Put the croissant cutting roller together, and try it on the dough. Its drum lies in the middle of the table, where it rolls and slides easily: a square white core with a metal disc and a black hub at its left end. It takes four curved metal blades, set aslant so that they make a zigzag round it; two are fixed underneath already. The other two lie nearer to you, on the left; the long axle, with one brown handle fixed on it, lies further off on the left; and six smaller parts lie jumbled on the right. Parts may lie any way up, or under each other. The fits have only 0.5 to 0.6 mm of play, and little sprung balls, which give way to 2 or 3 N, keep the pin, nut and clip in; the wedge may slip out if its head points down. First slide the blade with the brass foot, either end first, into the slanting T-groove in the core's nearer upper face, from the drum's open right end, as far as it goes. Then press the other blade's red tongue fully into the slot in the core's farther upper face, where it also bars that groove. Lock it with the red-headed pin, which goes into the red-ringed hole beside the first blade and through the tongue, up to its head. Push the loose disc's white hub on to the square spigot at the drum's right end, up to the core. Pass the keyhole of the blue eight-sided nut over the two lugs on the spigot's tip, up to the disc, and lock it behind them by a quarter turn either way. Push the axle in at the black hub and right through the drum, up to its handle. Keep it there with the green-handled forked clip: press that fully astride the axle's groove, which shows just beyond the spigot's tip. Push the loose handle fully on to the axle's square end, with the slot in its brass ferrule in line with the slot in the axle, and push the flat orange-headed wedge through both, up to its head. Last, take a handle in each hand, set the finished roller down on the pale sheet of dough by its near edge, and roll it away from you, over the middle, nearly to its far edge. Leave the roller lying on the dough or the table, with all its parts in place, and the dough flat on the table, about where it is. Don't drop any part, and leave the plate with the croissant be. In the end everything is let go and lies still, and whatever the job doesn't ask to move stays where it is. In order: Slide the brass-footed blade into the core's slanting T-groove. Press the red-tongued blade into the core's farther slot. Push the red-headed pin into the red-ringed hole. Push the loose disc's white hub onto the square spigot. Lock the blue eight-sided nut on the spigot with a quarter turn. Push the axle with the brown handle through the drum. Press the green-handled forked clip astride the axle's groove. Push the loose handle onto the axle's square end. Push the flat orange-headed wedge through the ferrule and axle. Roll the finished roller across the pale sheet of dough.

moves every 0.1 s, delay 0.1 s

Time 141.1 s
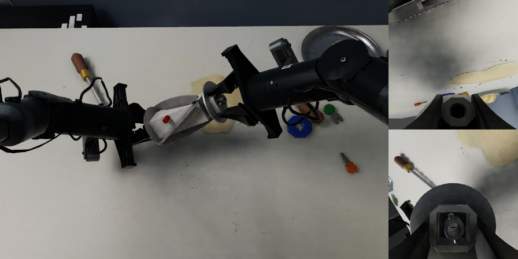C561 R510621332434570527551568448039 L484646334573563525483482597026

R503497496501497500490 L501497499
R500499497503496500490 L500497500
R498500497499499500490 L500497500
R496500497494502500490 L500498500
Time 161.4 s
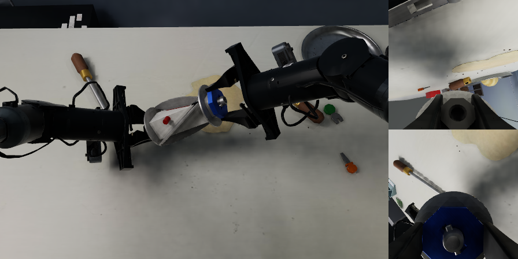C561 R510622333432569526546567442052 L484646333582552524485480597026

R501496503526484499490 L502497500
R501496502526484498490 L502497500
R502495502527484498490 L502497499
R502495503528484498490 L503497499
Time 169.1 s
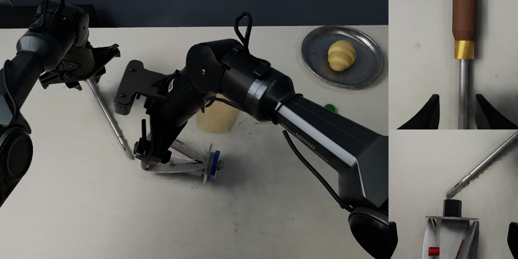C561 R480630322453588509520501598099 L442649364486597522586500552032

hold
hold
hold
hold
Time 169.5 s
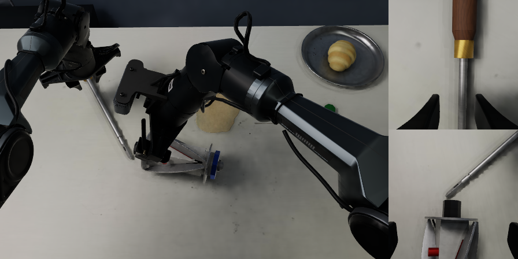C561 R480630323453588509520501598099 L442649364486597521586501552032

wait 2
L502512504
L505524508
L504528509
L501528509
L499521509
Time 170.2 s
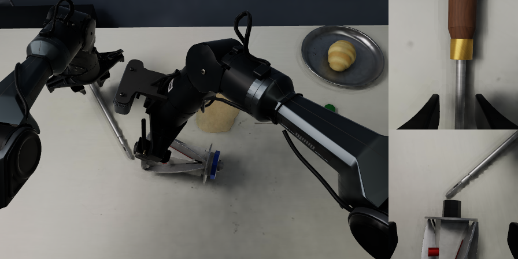C561 R480630323453588509520501598099 L443655365486597520585502552032

L498516509
L498510507
L498505505
L498503504
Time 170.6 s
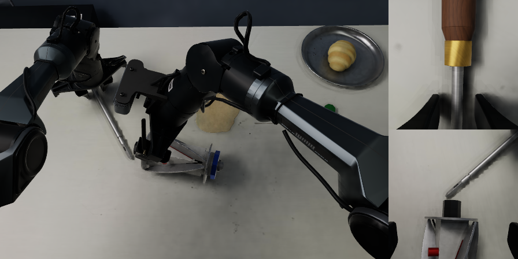C561 R480630323453588509520501598099 L443659366486597520586502552032

L498502504
L498502504
L498502503
L499502503
L500502502
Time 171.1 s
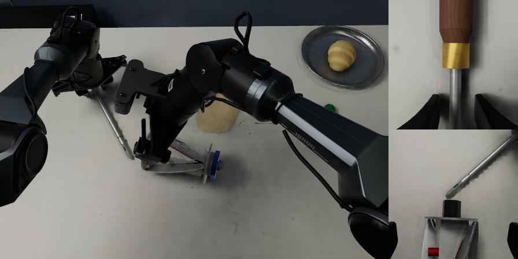C561 R480630323453588509520501598099 L443659366486597521586501551032

L499502500
hold
hold
hold
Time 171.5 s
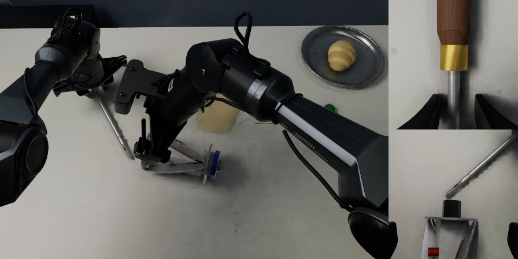C561 R480630323453588509520501598099 L443660367486597522586501551032

hold
L499500499499501500468
L499500499499501500468
L500500499500501500483
L500500499500501500491
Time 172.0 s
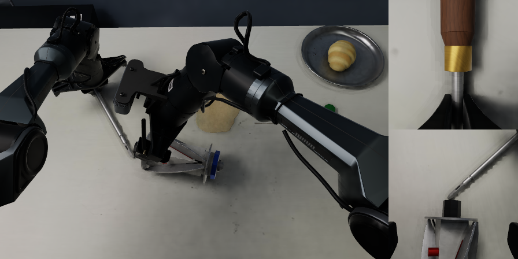C561 R480630323453588509520501598099 L443660367486597522586501551010

L500500499500501500491
L500500500499501500491
L500500500
hold
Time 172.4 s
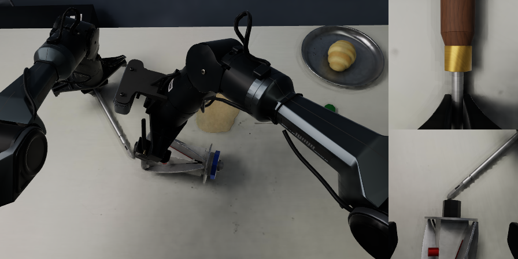C561 R480630323453588509520501598099 L443660367486597522586501551010

hold
hold
L500488499500498499491
L499476498
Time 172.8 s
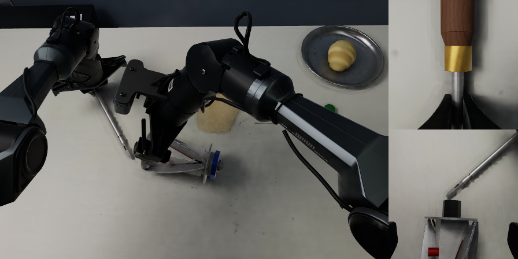C561 R480630323453588509520501598099 L442660367486597521586501550010

L486474488500490498491
L474473480501483496491
L463478474503476495491
L457485471504472494491
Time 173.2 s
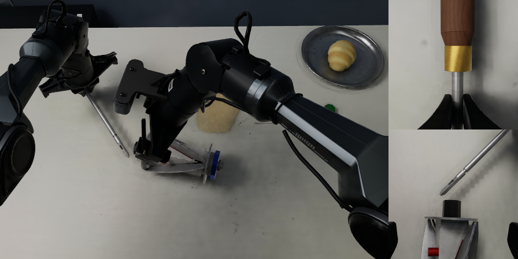C561 R480630323453588509520501598099 L438654361485597517581502559010

L457489471506471494491
L458490472507471494491
L459490472508470494491
L459489473509469494491
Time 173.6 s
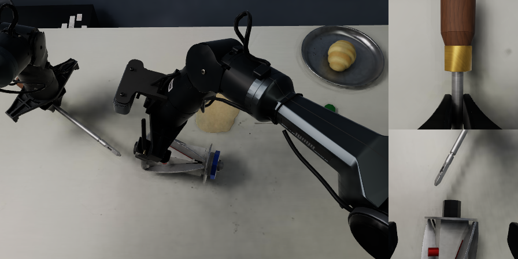C561 R480630323453588509520501598099 L423652349485598514558497581010

L465490474510470495491
L470490476510472495491
L492492483508482497491
L512493490506490499491
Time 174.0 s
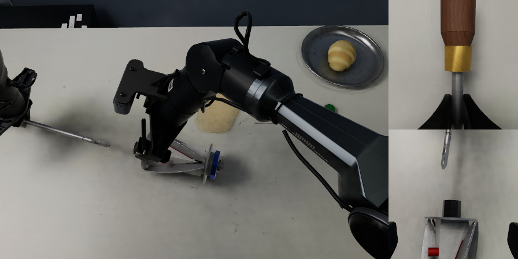C561 R480630323453588509520501598099 L411651339485598515528489595010

L516494498505497500491
L511494502504499500491
L504494504503500500491
L501494504503500501491
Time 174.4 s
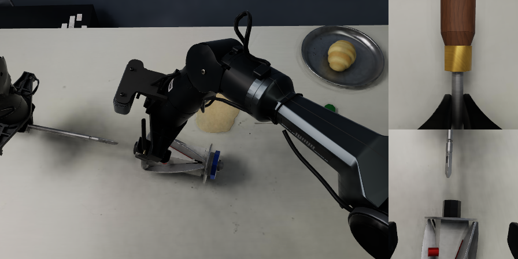C561 R480630323453588509520501598099 L414650337485597517522487597010

L501494504503501501491
L501494504503500501491
L501495503
L501497502
hold
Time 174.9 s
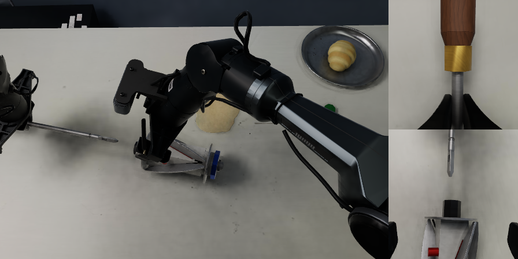C561 R480630323453588509520501598099 L414649338484597519522485596010

hold
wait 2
L504505500
L508509500500501501491
L512513500
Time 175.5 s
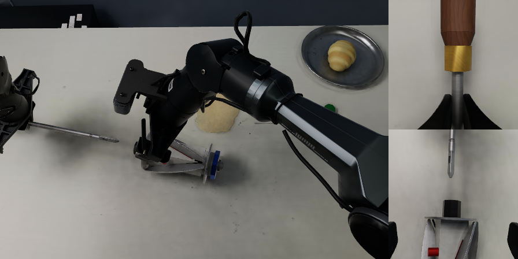C561 R480630323453588509520501598099 L415649338484597519522484596010

L512515500
L508512500
L503509499
L500506499
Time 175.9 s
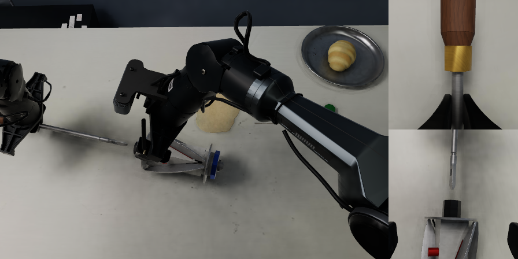C561 R480630323453588509520501598099 L419652338483596521523484596010

L499505499
L499505499
L500505498
L499504499
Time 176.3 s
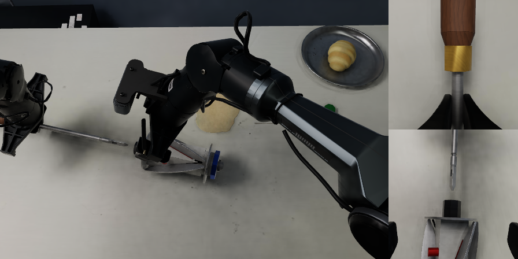C561 R480630323453588509520501598099 L419652338483596520523484596010

L500503499
hold
hold
hold
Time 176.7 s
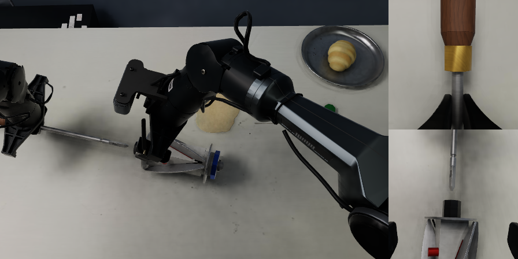C561 R480630323453588509520501598099 L419653338483597520523485596010

hold
R520505495 L502500500
R539511489500501500500 L504501499
R554514485 L505501499
R557512484 L506501499
R554510484501500503500 L505500500
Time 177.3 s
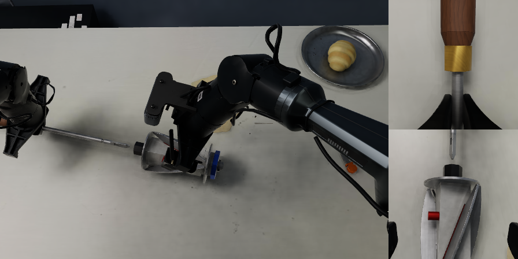C561 R494635319454589509522502598099 L419654338483597519523485596010

R551510484501500503500 L505500500
R536514488502500503500 L504499500
R522519491 L504499499
R503523496 L504499499
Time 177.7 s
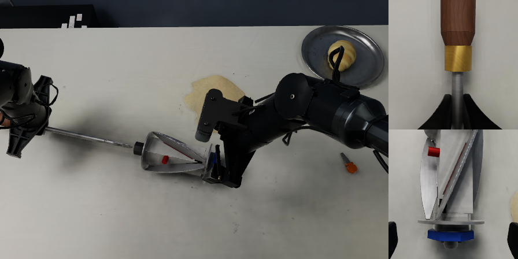C561 R510640315453588509523502597099 L421654338483597519523485596010

R492525499 L504499499
R485527501 L504499499
R482530499 L504498499
R487521497 L503498500
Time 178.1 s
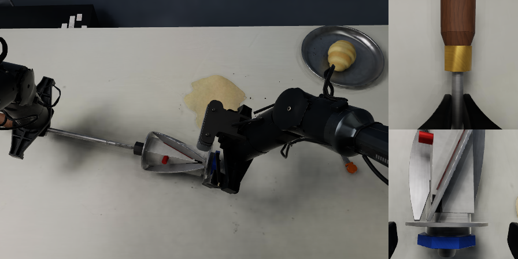C561 R509648316452587511523500597099 L422654337483597519523485596010

R492510497 L502497501
R495502498 L501497501
R496500498 L501497501
R496500497499500501460 L503497500
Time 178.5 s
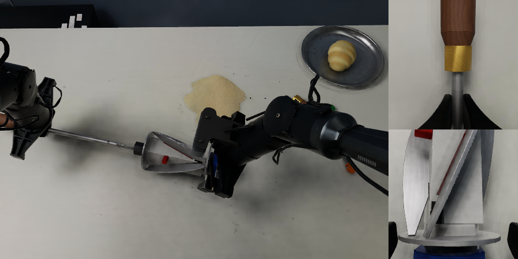C561 R507652316452587511523500597099 L422654337483597519523485596010

R496500497499500500460 L506497499
R498500498499500500460 L507498499
R499501499499500500460 L507498499
R499501499500500500460 L509498498
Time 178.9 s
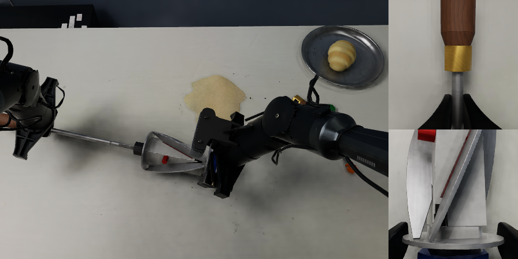C561 R507652316452587511523501597078 L424654337483597519523485596010

R499500499500500500460 L511499497
L514499496
L515499495
L510499496
